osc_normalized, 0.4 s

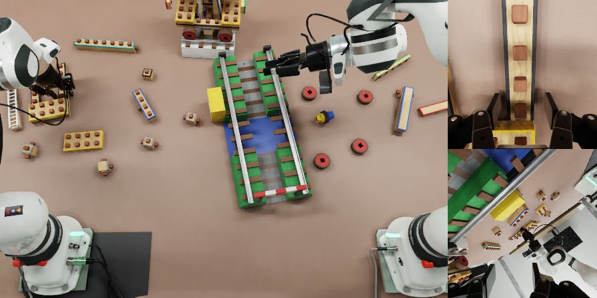R 466 -100 220, 0 93 -37, -81 21 54, 50. L 496 599 15, 0 -2 -100, 23 -97 2, 55. Camera -93 19 1035, 35 1 -94, 0 -100 -1

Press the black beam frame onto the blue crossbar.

[0.000, 0.000, 0.000, 0.000, 0.000, 0.000, -0.13, -0.002, -0.007, -0.002, -0.008, -0.001, 0.000, -0.26]
